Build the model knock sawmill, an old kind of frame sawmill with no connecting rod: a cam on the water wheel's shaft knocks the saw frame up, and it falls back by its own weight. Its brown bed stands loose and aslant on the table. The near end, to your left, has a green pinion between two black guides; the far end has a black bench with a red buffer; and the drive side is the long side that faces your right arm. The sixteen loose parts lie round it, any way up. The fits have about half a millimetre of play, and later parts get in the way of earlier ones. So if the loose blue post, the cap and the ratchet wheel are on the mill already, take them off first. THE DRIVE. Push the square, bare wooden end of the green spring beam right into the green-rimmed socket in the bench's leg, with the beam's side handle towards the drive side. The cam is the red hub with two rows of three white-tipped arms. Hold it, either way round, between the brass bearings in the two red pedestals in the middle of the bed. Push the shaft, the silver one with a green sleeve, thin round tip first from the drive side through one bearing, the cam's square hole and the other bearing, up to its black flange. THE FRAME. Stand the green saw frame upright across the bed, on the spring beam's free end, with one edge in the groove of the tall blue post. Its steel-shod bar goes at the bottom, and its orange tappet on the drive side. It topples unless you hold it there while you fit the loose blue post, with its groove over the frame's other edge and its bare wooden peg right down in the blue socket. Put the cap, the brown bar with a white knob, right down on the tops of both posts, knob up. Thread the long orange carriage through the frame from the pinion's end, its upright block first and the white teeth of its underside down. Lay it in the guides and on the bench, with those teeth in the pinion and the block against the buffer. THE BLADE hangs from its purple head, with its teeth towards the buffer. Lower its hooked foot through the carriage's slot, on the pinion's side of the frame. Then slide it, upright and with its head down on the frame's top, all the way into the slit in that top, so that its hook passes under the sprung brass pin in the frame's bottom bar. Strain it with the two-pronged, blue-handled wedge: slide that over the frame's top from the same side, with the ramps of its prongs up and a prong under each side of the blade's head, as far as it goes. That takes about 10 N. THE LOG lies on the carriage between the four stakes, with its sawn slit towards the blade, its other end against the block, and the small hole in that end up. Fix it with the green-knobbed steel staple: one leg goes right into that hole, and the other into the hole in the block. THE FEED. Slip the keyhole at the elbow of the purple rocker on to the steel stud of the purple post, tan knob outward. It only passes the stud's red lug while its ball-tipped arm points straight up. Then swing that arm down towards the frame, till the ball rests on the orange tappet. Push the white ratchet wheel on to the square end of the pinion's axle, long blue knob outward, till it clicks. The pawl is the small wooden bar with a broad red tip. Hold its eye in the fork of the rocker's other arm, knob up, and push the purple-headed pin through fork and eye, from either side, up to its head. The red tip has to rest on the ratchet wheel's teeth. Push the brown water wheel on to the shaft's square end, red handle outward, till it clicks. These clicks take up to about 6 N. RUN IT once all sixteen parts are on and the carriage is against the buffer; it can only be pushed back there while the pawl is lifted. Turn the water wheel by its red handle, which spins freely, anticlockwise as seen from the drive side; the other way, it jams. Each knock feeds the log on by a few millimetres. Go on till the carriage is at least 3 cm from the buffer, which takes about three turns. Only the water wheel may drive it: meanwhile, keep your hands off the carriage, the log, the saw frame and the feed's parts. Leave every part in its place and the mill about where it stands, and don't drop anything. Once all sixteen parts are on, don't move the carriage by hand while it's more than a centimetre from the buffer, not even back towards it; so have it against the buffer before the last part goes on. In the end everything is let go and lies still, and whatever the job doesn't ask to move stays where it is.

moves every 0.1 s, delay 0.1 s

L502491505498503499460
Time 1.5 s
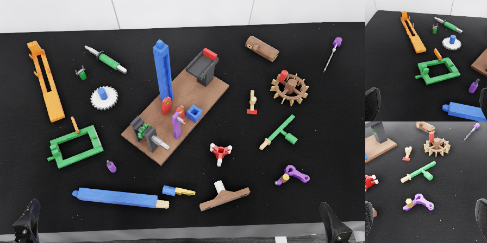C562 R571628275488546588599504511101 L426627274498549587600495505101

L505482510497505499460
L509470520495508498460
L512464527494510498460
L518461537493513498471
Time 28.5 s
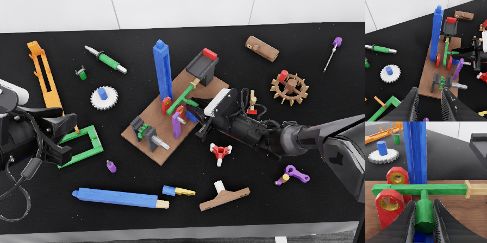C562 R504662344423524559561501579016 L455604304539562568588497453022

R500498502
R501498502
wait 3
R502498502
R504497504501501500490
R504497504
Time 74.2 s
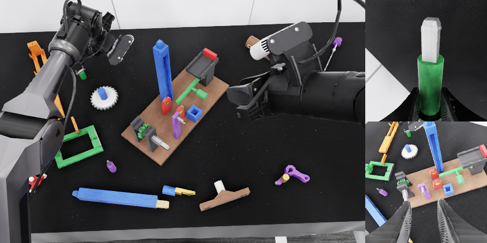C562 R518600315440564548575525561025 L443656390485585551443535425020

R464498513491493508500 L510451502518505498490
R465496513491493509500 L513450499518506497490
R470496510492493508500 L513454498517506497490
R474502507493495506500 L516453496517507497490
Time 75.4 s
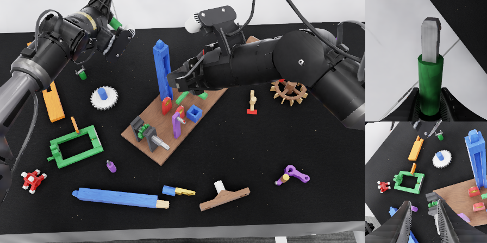C562 R497605324429562532565542563025 L456623382506554584436566462020

R499498500 L521463479515510495490
R499498500 L522464476515511494490
R499498500 L520467477514510495490
L521468474514511494490
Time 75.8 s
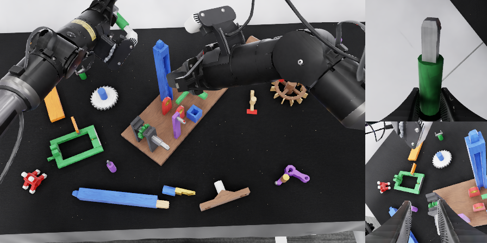C562 R497605324428562532565542563025 L463614374519541589436575480020

L522468470514512494490
L518473476512510495490
L519475473511511494490
L521476469511512494490
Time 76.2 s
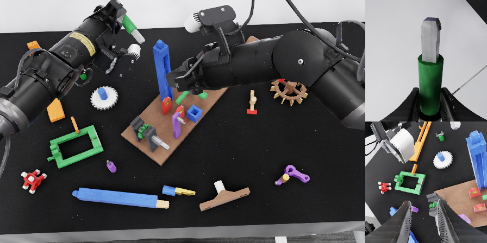C562 R497605324428562532565543563025 L469608366531530590439579495020

L519479473510511495490
L520481470510512494490
L520484467509513494490
L520485466508513494490
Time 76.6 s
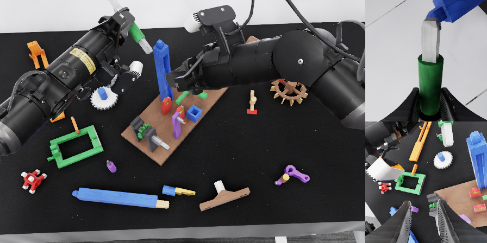C562 R497604324428561532565543563025 L475605356543521588443582509020

L519487470507511494490
L516488474507510495490
L513490479506508496490
L510490483505506496490
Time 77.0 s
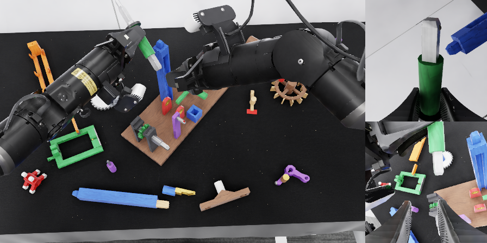C562 R497604324428561532565543563025 L481605347553515583448583518020

L508489487504505497490
L506489489504504497490
L506489490504504497490
L506490489504504497490
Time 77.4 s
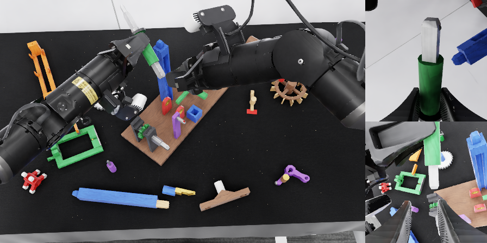C562 R497604324428561532565543563025 L482605344556513582450584521020

L506491489503504497490
L506491490503504497490
L505490492503503497490
L504490495503503498490
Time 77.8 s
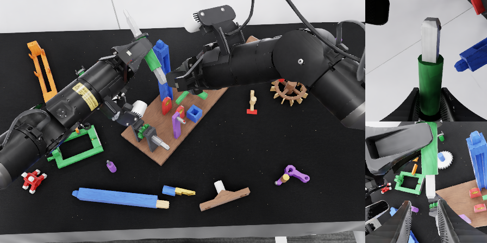C562 R497604324428561532565543563025 L484605342559512580451584523020

L503490496503502498490
L503490497503501498490
L502490498503501498490
L502489499503501498490
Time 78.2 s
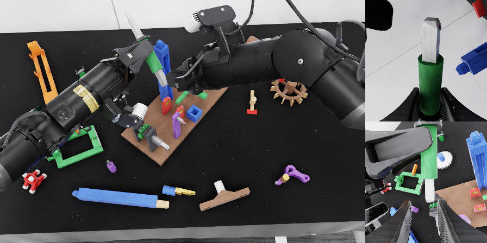C562 R497604324428561532565543563025 L484605341560511579452584525020

L501491499
L501493500
L500494500
L500496500
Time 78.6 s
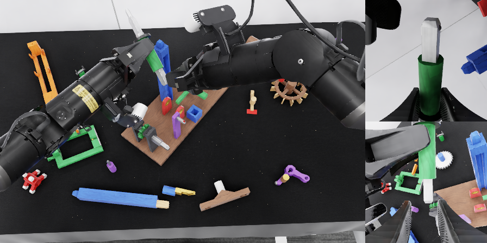C562 R497604324428561532565543563025 L485604341561509579453584526020

L500497500
hold
hold
hold
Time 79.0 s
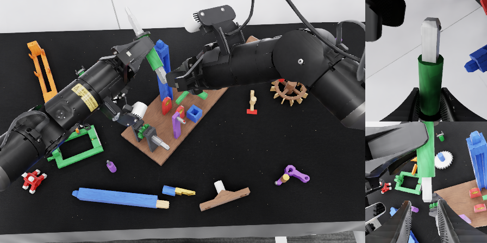C562 R497604324428561532565543563025 L485603341561508579454584527020

hold
R495505503500498501500
R491508506501497502500
R489511508501497502500
R492509506
R494509504
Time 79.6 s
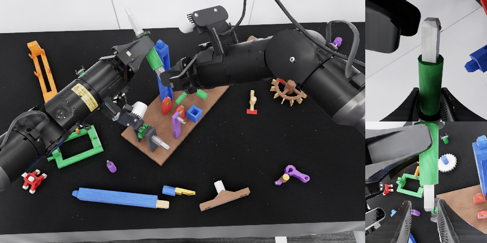C562 R493606326425559531562543566025 L485603341561508579454584527020

R495509503
R494509502
R493509502
R495507501
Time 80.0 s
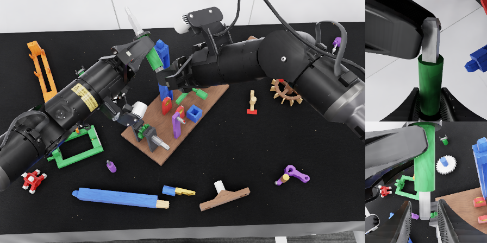C562 R491608327426559531562543566025 L485603341561508579454584527020

R495506501
R495506501
R496504500
R497503500
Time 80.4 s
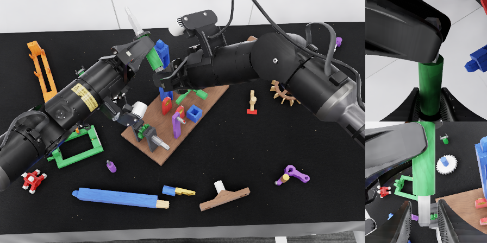C562 R490610328426560531562543566025 L485603341561508579454584527020

hold
hold
R500501499500500500475
R500501499500500500475
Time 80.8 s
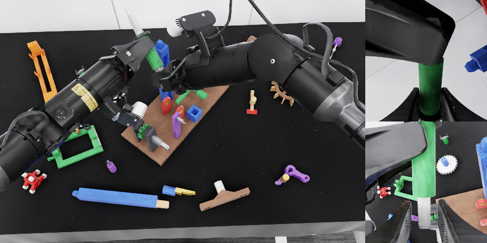C562 R490610328426559531562543566011 L485603341561508579454584527020

R500501499500500500489
R500501499500500500490
R500501499500500500490
hold
L501499500500500500515
L501497499501500499515
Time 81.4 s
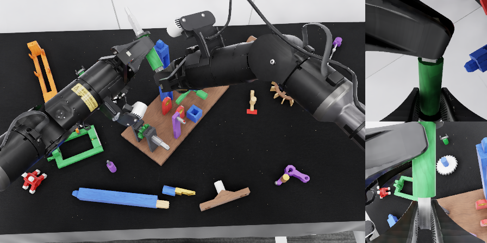C562 R490611328426559531562543566011 L485603341561509579453584527022

L497497494501500499512
R500498500 L492500489
R501498501 L485501483
R502498502 L481501478
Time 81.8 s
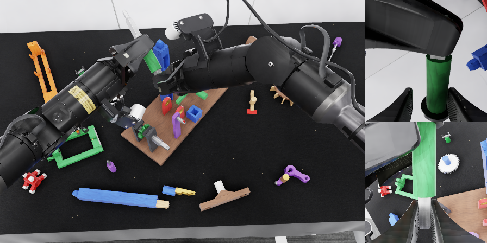C562 R489611327425560530561543566011 L483602337561507579454585527034

R502499502 L474503475498500500500
R501499501 L469507474496498500500
R501499501 L476510482496498500500
R508505496500500496490 L478514497491494497500
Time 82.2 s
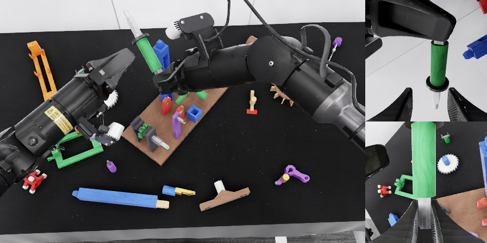C562 R489611327426560530561543566011 L475600328561506579455585527034

R516511492500500493490 L476517510487490493500
R525520487500500488490 L474519516484487491500
R531527483499500485490 L474522520483486491500
R525523486499500488490 L480519516486488493500
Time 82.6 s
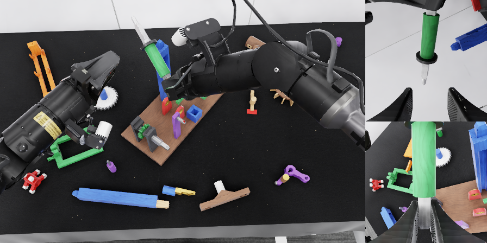C562 R495616325432566532566537566011 L469602331553510584462592513034

R525525488499500487490 L481519516486489493500
R527528488499501485490 L481520517486489493500
R528529488499501485490 L482519517486489493500
R529531489499501484490 L480520517486488493500
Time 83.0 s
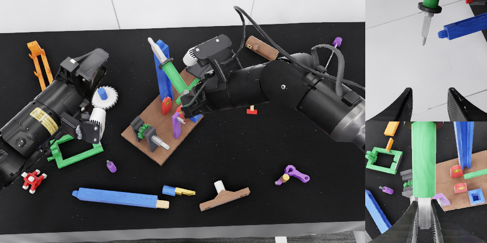C562 R504624322443575533572527565011 L464606334546516587470595498034

R529533489500500483490 L478522518485486491500
R522526491500500486490 L480520515487488492500
R523527492500500485490 L480520514487488492500
R525529493501500484490 L479520513487488492500
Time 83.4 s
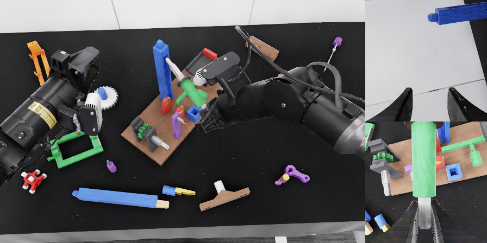C562 R512633320455583534575515564011 L459609338538522590480597484034

R525528493501500485490 L480519511488489493500
R526530494502499484490 L479520510487488492500
R526532495503499483490 L478522510487487491500
R522527496503498485490 L480521509488488493500
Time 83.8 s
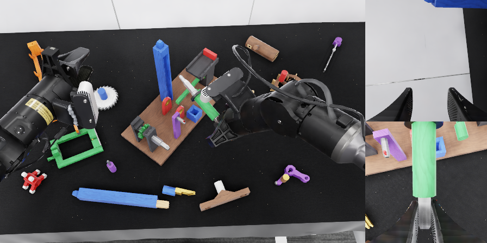C562 R520643319471589535576500564011 L453613340530528591493596472034

R520529495503496484490 L478522508488487492500
R519533494503494483490 L476522507487486490500
R514528495503495487490 L479519506489488492500
R511529493502493488490 L478521505488487490500
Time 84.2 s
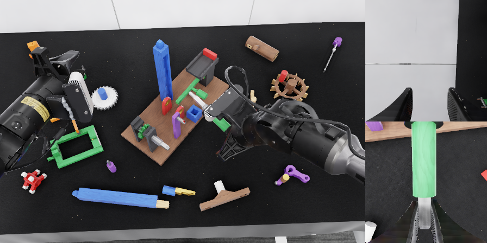C562 R527653317485592537572485568011 L448617341522535591507593463034

R508531491501491488490 L475523505486485489500
R506530489500490488490 L472525504485483487500
R505528489499491489490 L472526502485482487500
R503518493499494493490 L472527500485482486500
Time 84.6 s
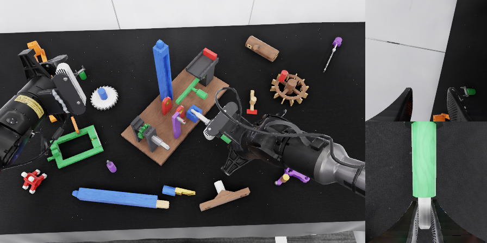C562 R529661314492593537563476574011 L441621342513543589525586455034

R501510497500497496490 L473527499485482486500
R501505498 L473526498486481486500
R500504498 L474526497486481486500
R501504498 L474526495486481486500
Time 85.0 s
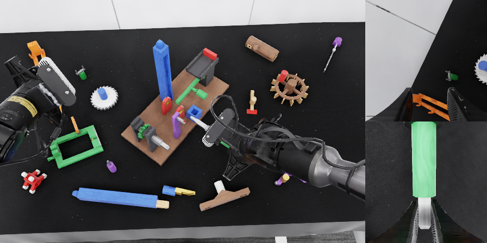C562 R529663313493593537561475575011 L433627341504552585548574453034

R501504498 L475526494487481488500
R501504499 L476526492487481487500
R500503499 L476525492487480487500
L476524491487481488500
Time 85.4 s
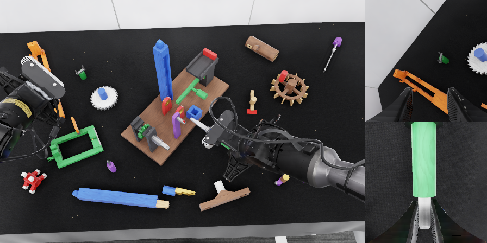C562 R530664313494593537561474575011 L427632338496561579567560457034

L478524489488480487500
L479525488488480487500
L480525487488480487500
L480524486488480487500
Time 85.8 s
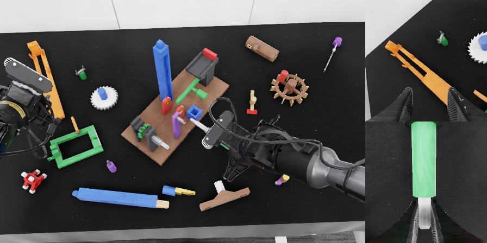C562 R530664313494593537560474575011 L421637335490569572583545468034

L481523485488479487500
L483523484488479487500
L484523483488479487500
L484522483488479487500
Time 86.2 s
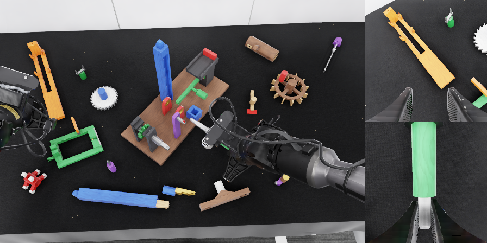C562 R530664313494593537560474575011 L417641331486576564593532482034

L485521482489479488500
L487521481489479488500
L488521480489479488500
L489520480488479488500
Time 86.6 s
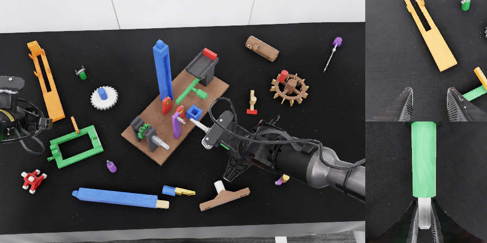C562 R530664313494593537560474575011 L413646325484584553599516504034

L490520479488479489500
L491519479488478489500
L491518478488478489500
L493517477488478489500
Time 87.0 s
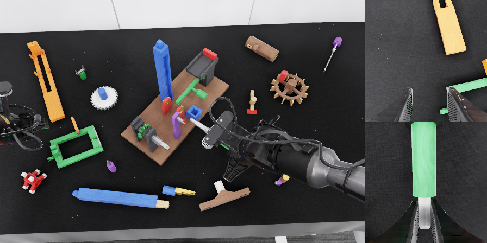C562 R530664313494593537560474575011 L411650319484590541596505526034

L494517477489478489500
L495516477488478490500
L496515476488478490500
L497514476488478490500
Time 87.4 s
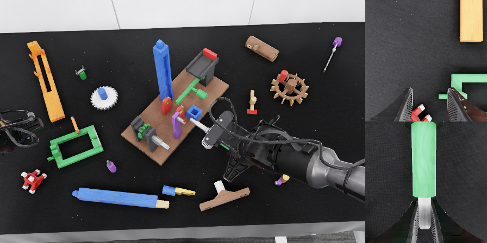C562 R530664313494593537560474575011 L410652313487594530588497548034

L498514475488478490500
L499513476488478490500
L500512476488479490500
L500510482490485493500
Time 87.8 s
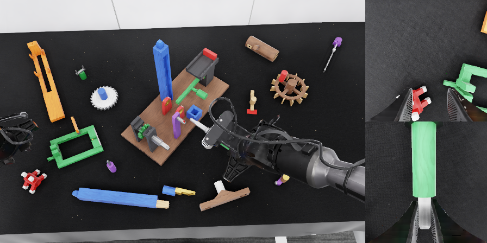C562 R530664313494593537560474575011 L410654307491598520573493568034

L501509483490487494500
L501508483490487494500
L501508483491487494500
L502507483491488495500
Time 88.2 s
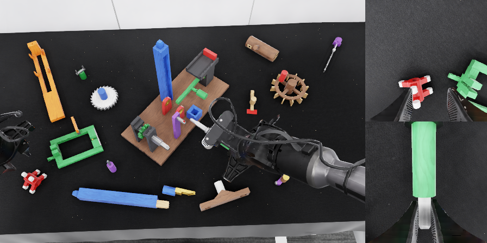C562 R530664313494593537560474575011 L411655304495599514562493578034

L502507484491489495500
L502507485491490495500
L502507487492491496500
L502506487492492496500
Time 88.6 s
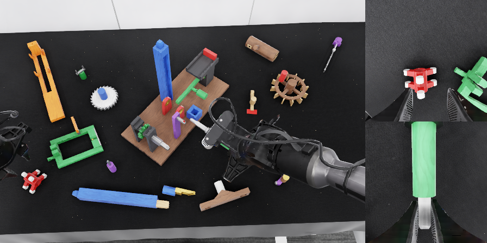C562 R530664313494593537560474575011 L412656302498600509553494585034

L501506489493494497500
L500505491494496498500
L500505493495498498500
L500505493495499498500
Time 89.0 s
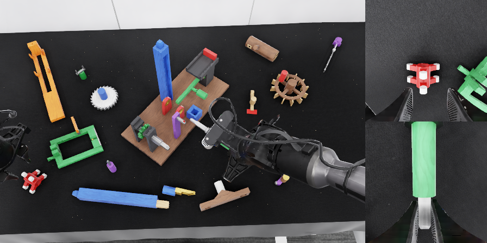C562 R530664313494593537560474575011 L412656301499600507549495587034

L500506493495499499500
L500506493495500499500
L500504495496500499500
L500503496
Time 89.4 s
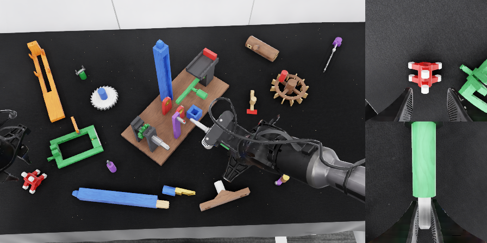C562 R530664313494593537560474575011 L412656300500600504548497588034

L500502497
hold
hold
L499509499499501499500
L499515499499502499500
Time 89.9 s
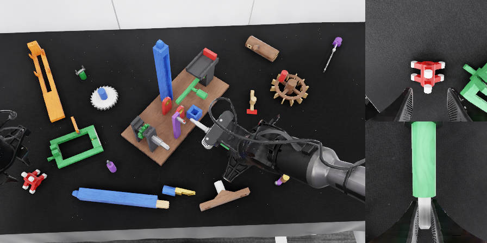C562 R530664313494593537560474575011 L412657299500600502548498588034

L499518499499503499500
L499512502
L499510503
L499510503
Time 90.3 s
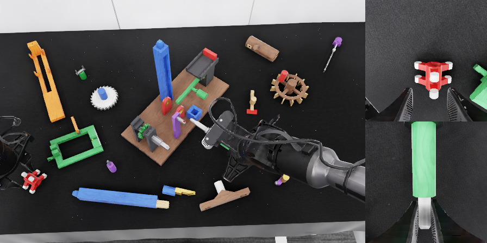C562 R530664313494593537560474575011 L412662298502600499550500587034

L499511503
L499510503
L499507503
L500507503
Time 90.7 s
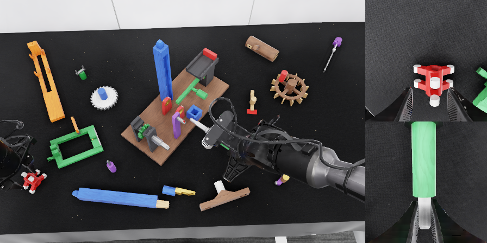C562 R530664313494593537560474575011 L412665298502600499550500587034

L500508503
L500507503
L500504503
L500502503
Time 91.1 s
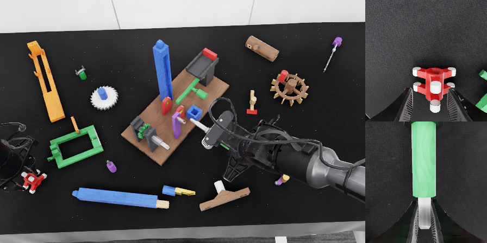C562 R530664313494593537560474575011 L412667298502600499550500587034

L500501503
L500501503
L500501503
L500501502
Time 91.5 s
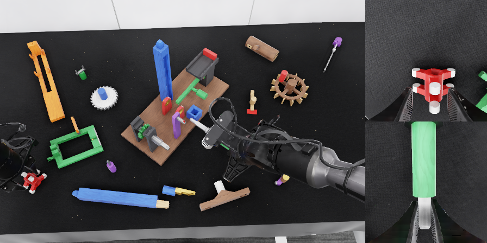C562 R530664313494593537560474575011 L412667298502600500550499587034

hold
hold
L500500501500500500466
L500500500500500500466
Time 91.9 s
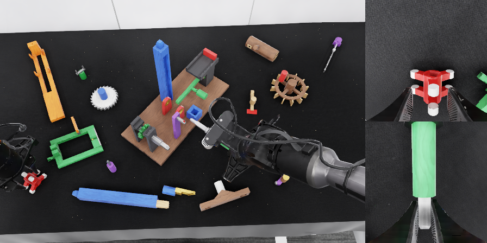C562 R530664313494593537560474575011 L412667298502600501550499587019

L500500500500500500481
L500500500500500500492
L500500500500500500492
L500500500500500500492
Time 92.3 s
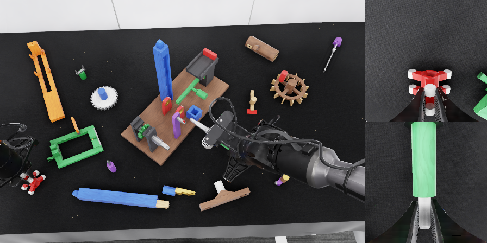C562 R530664313494593537560474575011 L412667298502600501550499587009

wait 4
R500499501 L499495500
R499497501500499501490 L499490500
R499498501 L500482500
R499498500 L501474500
R499498501 L512468503502501498492
R499498501 L523466506504502495492
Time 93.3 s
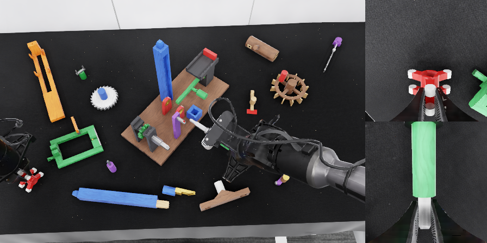C562 R529664313494593537560474576011 L412661299502600501550498587009

R499498501 L520476505504502496492
R499498501 L526480506504502495492
R500498501 L532480507505502493492
R500498501 L533480508505503493492
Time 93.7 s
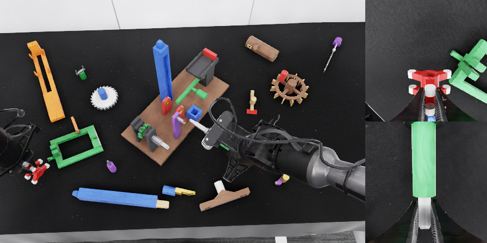C562 R529664313493593536560475576011 L420655302507600506552491585009

R500498501 L536479508506503492492
R499498501 L539480507506504492492
R499498500 L541479507506504491492
R499498500 L541478508506505492492
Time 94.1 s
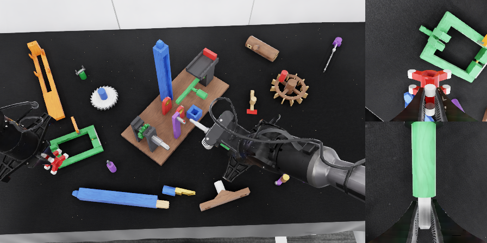C562 R529664313493593536560475576011 L432650305517598512555481581009

L541477510506505492492
L541476511506505493492
L538477516507505495492
L535478521507505497492
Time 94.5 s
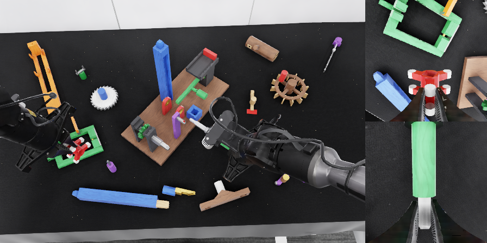C562 R529663313493593537560475576011 L445643309524595517558471576009

L532479524507505498492
L532479527508503498492
L532479527508502498492
L532480527508501498492
